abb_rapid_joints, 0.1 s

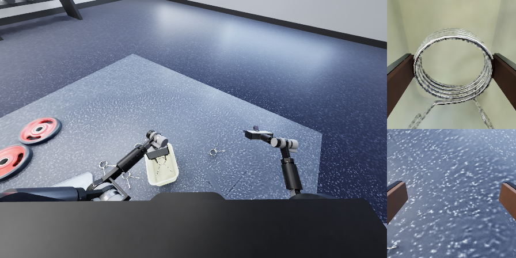R joints 110 -78 -87 -77 17 52 -7, 690 -456 233, 72 2 -69, 1 -100 -2, 74. L joints -104 -105 124 -65 -2 89 -55, 516 199 103, -12 -5 -99, 31 -95 1, 59. Torso joints 173. Base. Camera 136 -1 1028, 58 -3 -81, -1 -100 3
T_ROB_R: MoveAbsJ [109.6,-77.6,-87.2,-77.2,17.1,51.6,-7.3], vmax, fine, tool0;
T_ROB_R: g_MoveTo 74.0;
T_ROB_L: MoveAbsJ [-104.2,-105.3,123.6,-65.1,-2.0,89.1,-54.6], vmax, fine, tool0;
T_ROB_L: g_MoveTo 58.7;
Set_torso [173.2];
Set_base [0.0,0.0,0.0];

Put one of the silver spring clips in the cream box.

T_ROB_L: MoveAbsJ [-105.3,-105.6,123.3,-56.8,-2.3,82.0,-54.1], vmax, fine, tool0;
T_ROB_L: g_MoveTo 17.2;
